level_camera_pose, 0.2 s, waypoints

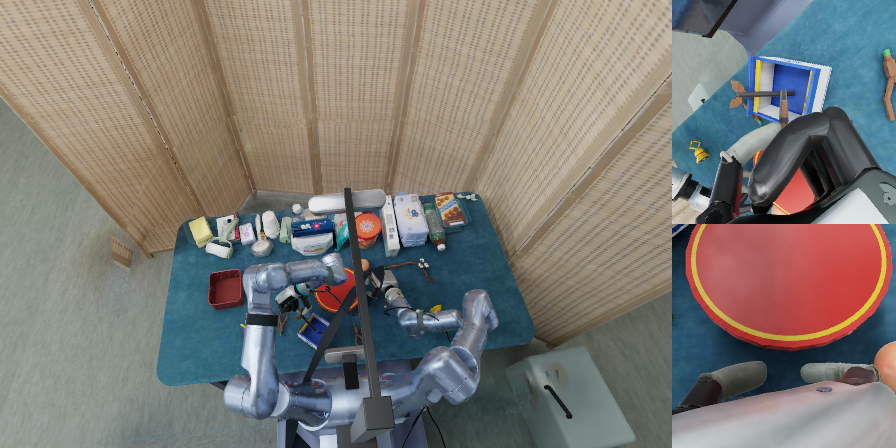R 102 1276 530, -64 77 -4, -7 -1 100, 26, tips -9 93 118, -23 121 144, -32 80 99, -43 85 79, -59 88 69. L -131 1166 394, 43 86 -29, -77 51 37, 3, tips 11 97 110, 34 111 139, 27 81 76, 46 85 70, 60 86 57. Camera 1324, -1 84 54, 100 2 0
R526819383436577496493499600026t500500500i500500500m500500500r500500500l500500500 L467792348543586471423551537003t500500500i500500500m500500500r500500500l500500500

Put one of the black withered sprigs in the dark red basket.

R526819383436577496493500600025t500500501i500501500 L467791348543585471423552537000
